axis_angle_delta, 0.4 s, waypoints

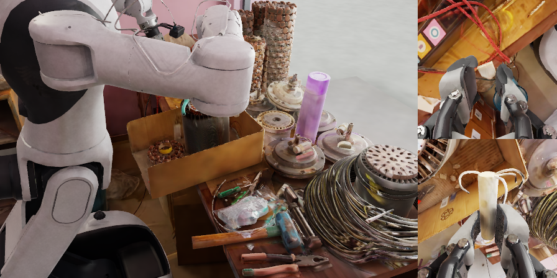R 412 -135 224, 25 5 -97, 85 -48 20, 17. L 386 446 158, 29 -28 -91, -69 -73 0, 20. Camera -19 -911 720, 33 75 -57, 91 -41 -1

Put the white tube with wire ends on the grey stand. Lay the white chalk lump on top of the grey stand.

right position: -0.9 6.6 0.7; rotation: 0.11 0.10 -0.99 3.7; gripper: 0.0
left position: -0.3 -4.8 1.7; rotation: -0.01 -0.05 -1.00 7.9; gripper: 0.0
